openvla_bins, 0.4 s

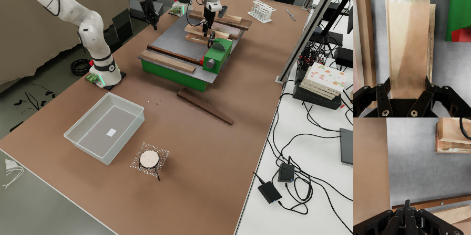R -136 -575 1237, 28 68 67, 83 17 -52, 0. L 209 -578 1316, 1 59 81, -45 72 -52, 71. Camera 868, -1 -60 -80

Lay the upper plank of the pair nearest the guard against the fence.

128 128 128 128 128 128 1 128 128 128 128 128 128 92
